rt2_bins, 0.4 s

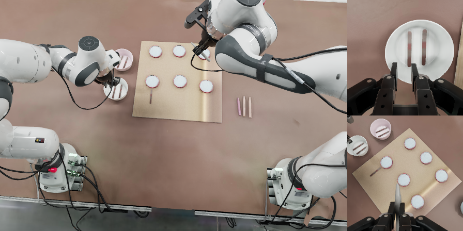R 388 -68 381, 17 23 -96, 78 -62 -1, 9. L 348 338 88, -1 3 -100, -7 -100 -3, 21. Camera -150 0 1206, 31 2 -95, 7 -100 1

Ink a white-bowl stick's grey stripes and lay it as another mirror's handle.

0 128 128 128 128 128 128 255 128 128 128 128 128 128 196
